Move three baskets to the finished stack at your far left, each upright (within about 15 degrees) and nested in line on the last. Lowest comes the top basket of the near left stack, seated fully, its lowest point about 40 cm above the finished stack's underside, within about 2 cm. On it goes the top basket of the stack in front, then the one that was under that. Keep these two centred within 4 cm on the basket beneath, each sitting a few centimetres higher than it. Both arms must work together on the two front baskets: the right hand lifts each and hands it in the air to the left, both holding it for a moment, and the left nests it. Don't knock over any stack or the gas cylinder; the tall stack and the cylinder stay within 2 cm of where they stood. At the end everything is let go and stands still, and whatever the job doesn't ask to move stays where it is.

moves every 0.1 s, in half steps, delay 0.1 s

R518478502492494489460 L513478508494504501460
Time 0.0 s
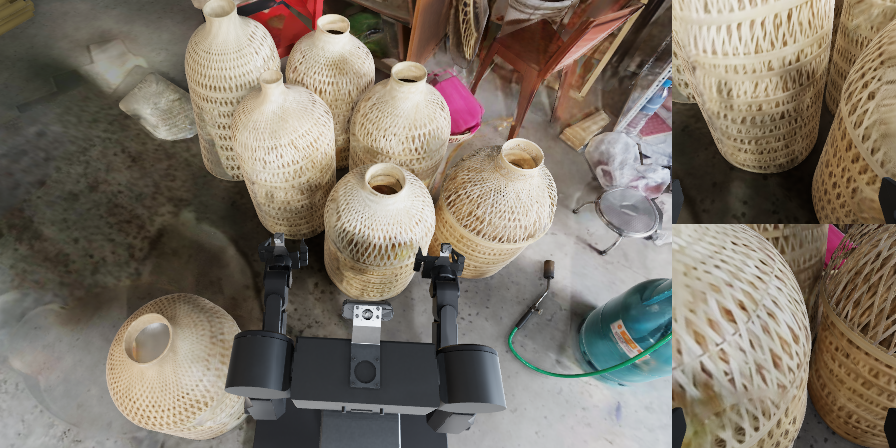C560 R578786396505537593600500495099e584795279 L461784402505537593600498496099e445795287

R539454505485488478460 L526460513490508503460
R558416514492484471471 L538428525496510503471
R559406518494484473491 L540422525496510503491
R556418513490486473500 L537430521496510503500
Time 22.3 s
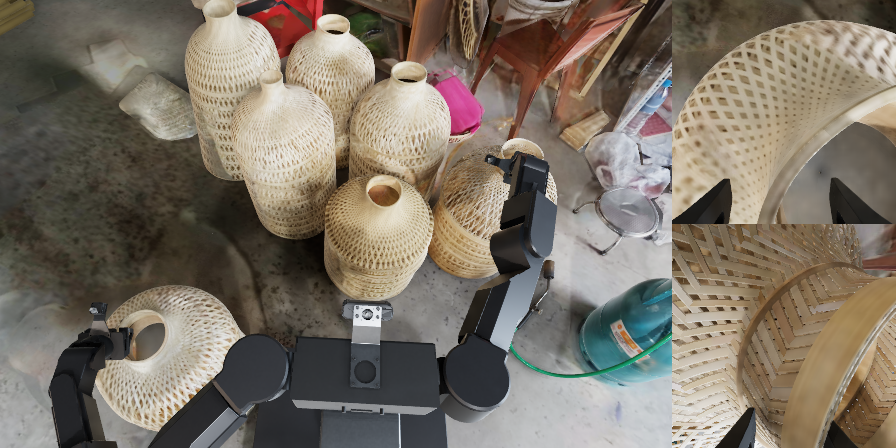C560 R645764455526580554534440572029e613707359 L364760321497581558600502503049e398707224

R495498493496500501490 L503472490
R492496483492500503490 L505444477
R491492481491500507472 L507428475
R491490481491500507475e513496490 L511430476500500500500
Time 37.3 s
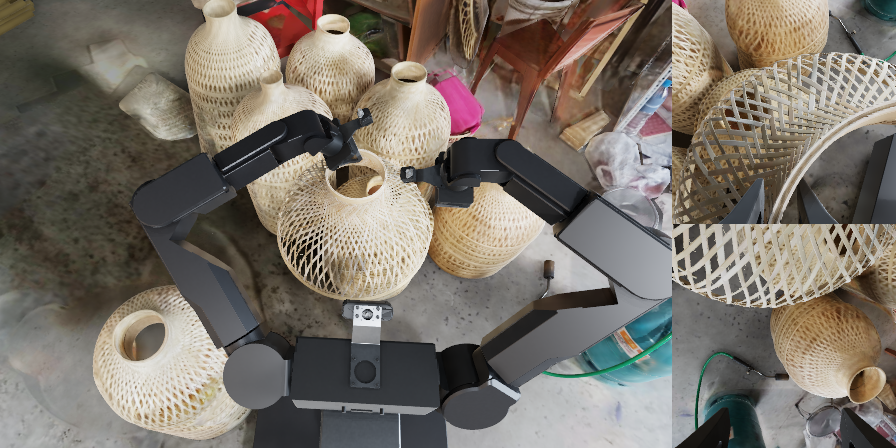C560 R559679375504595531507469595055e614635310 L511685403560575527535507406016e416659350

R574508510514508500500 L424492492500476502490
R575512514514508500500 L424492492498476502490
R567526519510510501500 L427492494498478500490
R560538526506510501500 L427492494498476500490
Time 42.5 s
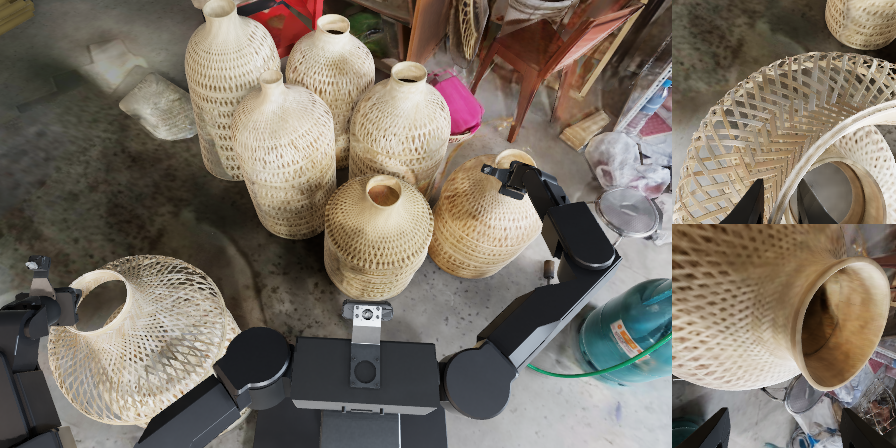C560 R637756439526580553534441573055e630688343 L362706325495577564600503505016e400680227

L507548489
L507540491
L503540494
L505544493
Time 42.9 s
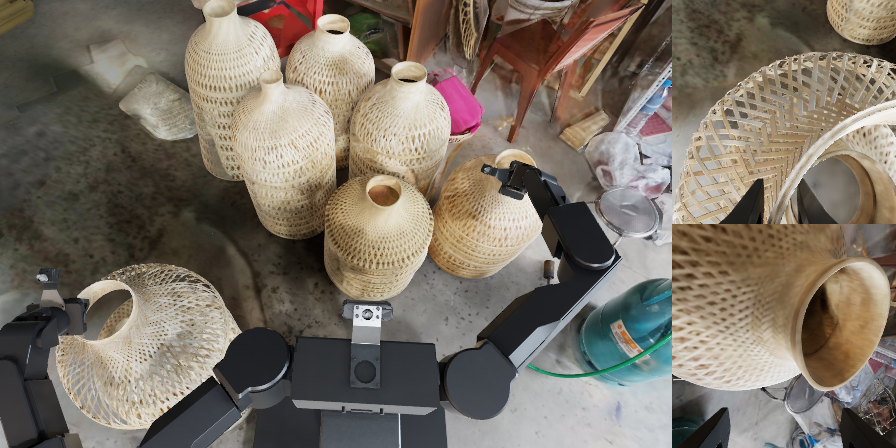C560 R637756439526580553534441573055e630688343 L362716324495577564600503505016e400684226

L507534495
L507524495
L505520495
L505520495
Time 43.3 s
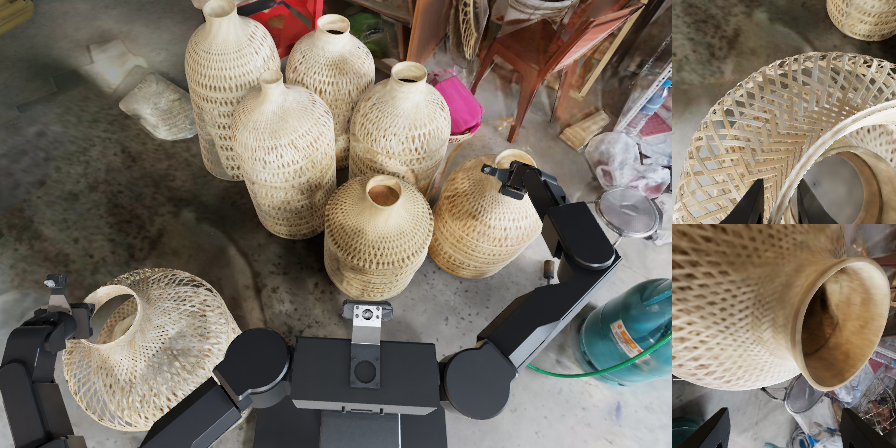C560 R637756439526580553534441573055e630688343 L362721324495577564600502505016e400687225

L505520495
L505520495
L505520495
L505518495
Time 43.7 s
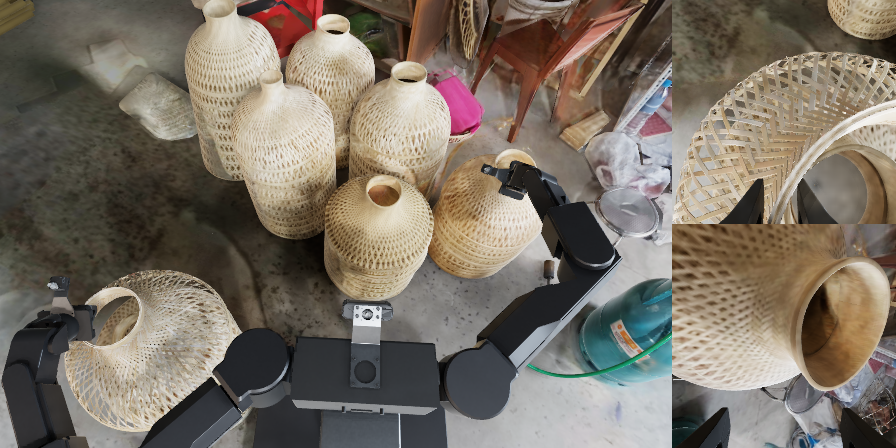C560 R637756439526580553534441573055e630688343 L362724324495577564600502505016e400688225

L507512495
L505508495
L505506495
L506504497
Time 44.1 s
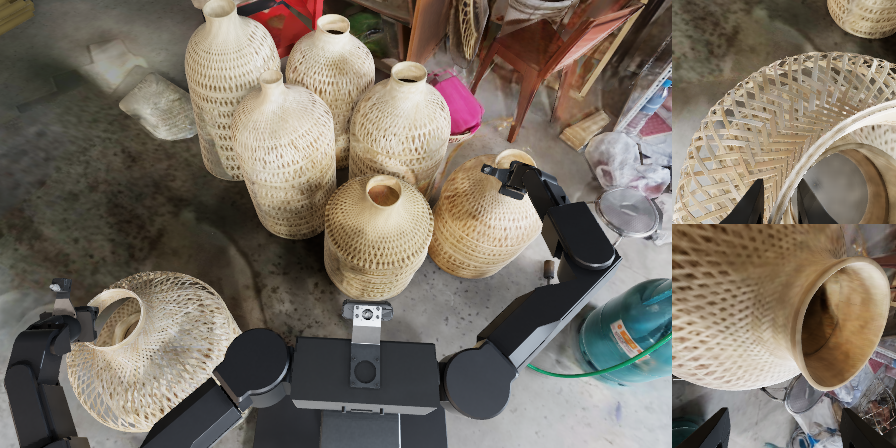C560 R637756439526580553534441573055e630688343 L362725324495577564600502505016e400689225

L506504497
L505504495
L504504497
hold
hold
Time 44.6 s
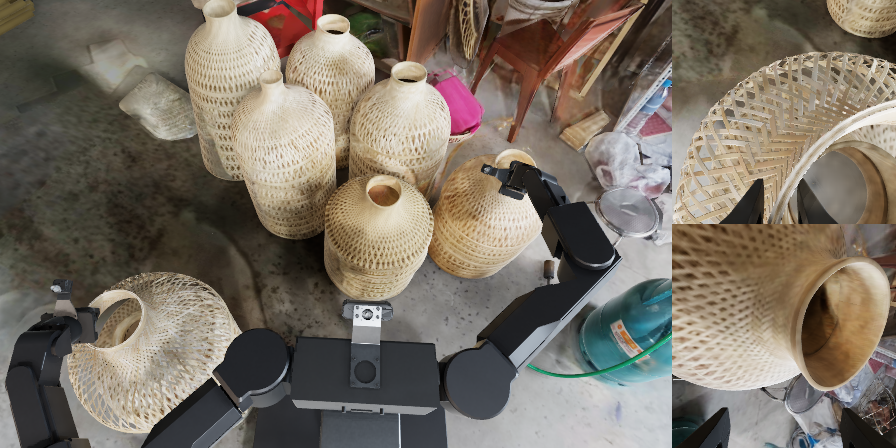C560 R637756439526580553534441573055e630688343 L362726323496577563600502505016e400689225

hold
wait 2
R510524515 L500526500
R520548532504500499500 L500554502
R527564537 L504562499497502496490
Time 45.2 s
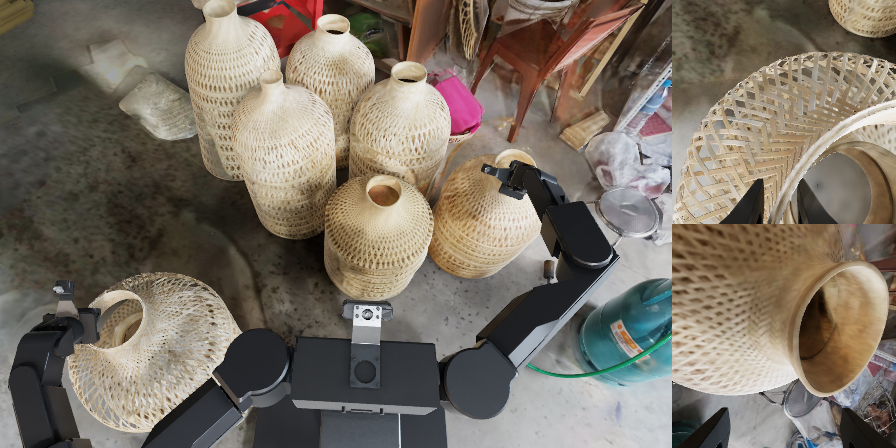C560 R637758441525580555534440572055e629689344 L362729323495577564600503505016e400690224

R529560533501504496500 L506552501
R527528523503506496500 L502528502
R523524519 L503520504
R521524523 L503520504
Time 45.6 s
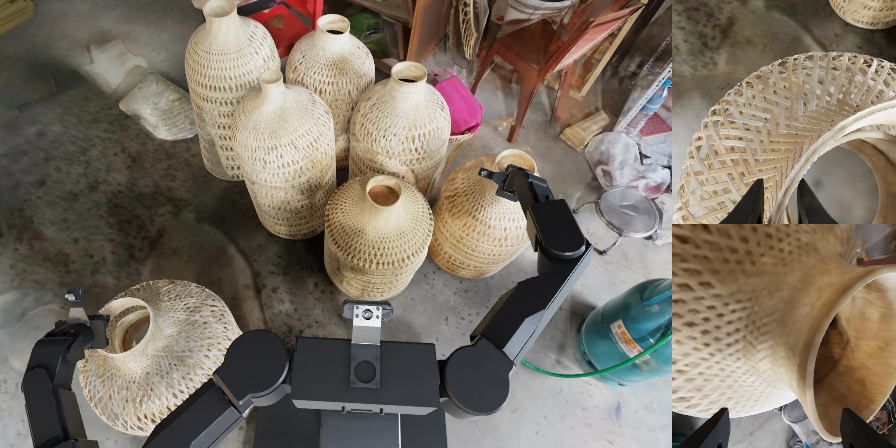C560 R640768446527579555533439572055e623695352 L363738323496578563600502504016e399694225

R519532524 L502524502
R513528519 L502518502
R518516516e476526519 L502512502
R520510512 L500510502
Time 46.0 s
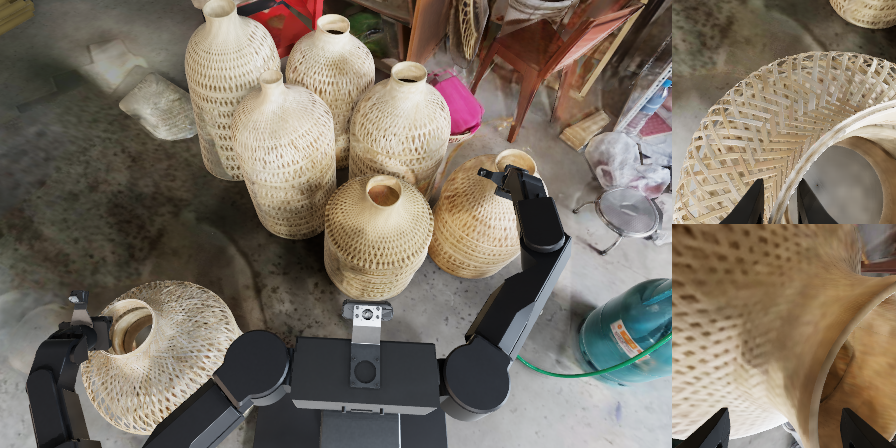C560 R643774451527579555532438572055e615701358 L363741323496577563600502504016e399695225

R512508513504504503500 L502508502
R506506511 L502508502
R503504510 L500506502
R505508507 L500504502
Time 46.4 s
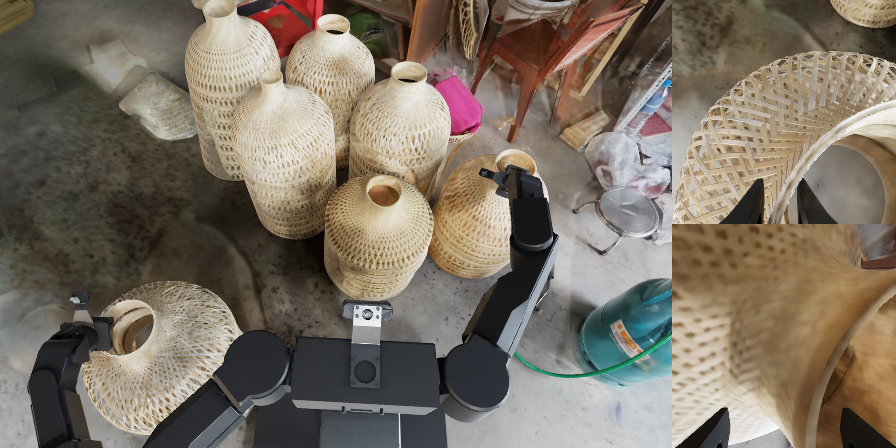C560 R644777453527578556533437571055e611705361 L363743323496577563600502504016e399696225

R509510507
R509506507
R508500503
R508496501
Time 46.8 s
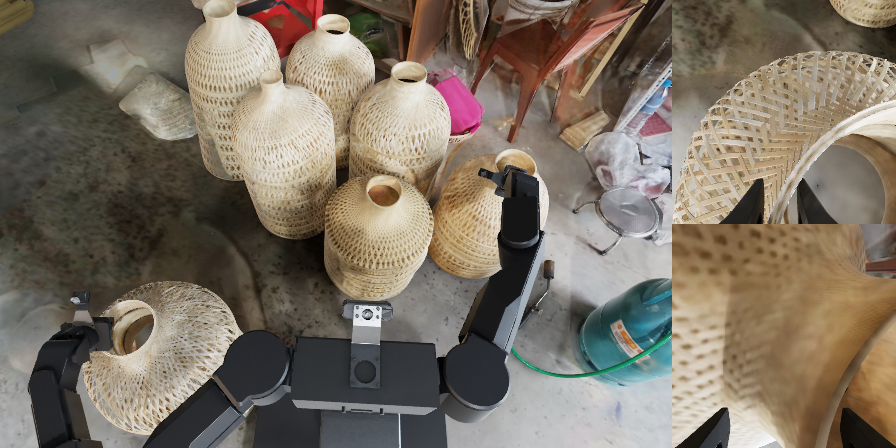C560 R645779454527578556533438571055e607708364 L363743323496577563600502504016e398696225

R508496499
R506496499
R504496499
hold
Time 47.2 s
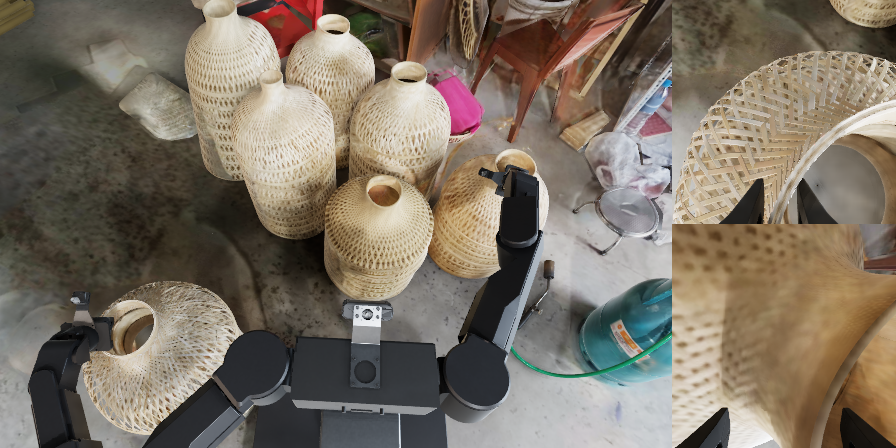C560 R645779454527578556533437571055e606708364 L363743323496577563600502504016e398696225

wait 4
R500498500500500502460 L500500500500500502535
R500500500500500502460 L500500500500500502535
R502500500500500500460 L502500500500500500529
R500506498500500500475 L502500500500500500509
